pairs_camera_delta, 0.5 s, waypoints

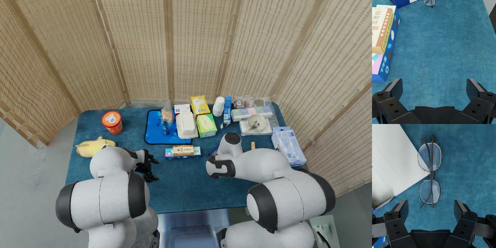R 195 239 1207, -2 54 84, 15 83 -53, 62. L -154 251 1158, 66 39 65, 8 82 -57, 85. Camera 1225, 3 -54 -84

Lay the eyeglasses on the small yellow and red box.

R: position x=-2 y=-1 z=+4 rotation rx=+0.1 ry=+0.1 rz=+0.4 grip=+1 | L: position x=+0 y=-5 z=-3 rotation rx=+2.4 ry=+1.9 rz=-1.1 grip=+1
